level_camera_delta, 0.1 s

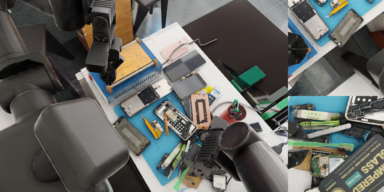R 152 761 44, -9 98 -16, 85 0 -52, 18. L -117 613 319, -9 97 -24, -99 -7 10, 0. Camera 791, 0 92 39, 100 0 0

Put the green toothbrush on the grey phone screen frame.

R498507500500500500501 L500500500
